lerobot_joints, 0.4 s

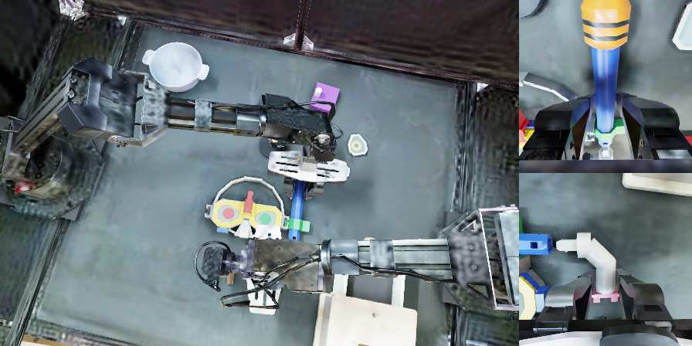R joints 11 29 -1 7 67 2, -111 -43 29, -10 -13 -99, -99 -11 11, 21. L joints 15 47 -30 -17 76 -77, 63 -67 21, -27 -2 -96, 7 -100 0, 21. Camera -101 -10 727, 26 5 -96, 21 -98 1
{"right_j1.pos": 10.7, "right_j2.pos": 29.1, "right_j3.pos": -1.4, "right_j4.pos": 7.1, "right_j5.pos": 67.5, "right_j6.pos": 1.6, "right_grip.pos": 35, "left_j1.pos": 14.6, "left_j2.pos": 47.0, "left_j3.pos": -30.4, "left_j4.pos": -16.6, "left_j5.pos": 76.0, "left_j6.pos": -77.1, "left_grip.pos": 35}

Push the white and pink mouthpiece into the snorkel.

{"right_j1.pos": 10.5, "right_j2.pos": 30.3, "right_j3.pos": -1.4, "right_j4.pos": 6.9, "right_j5.pos": 67.3, "right_j6.pos": 1.7, "right_grip.pos": 0, "left_j1.pos": 14.7, "left_j2.pos": 47.0, "left_j3.pos": -30.2, "left_j4.pos": -16.4, "left_j5.pos": 75.8, "left_j6.pos": -77.1, "left_grip.pos": 0}
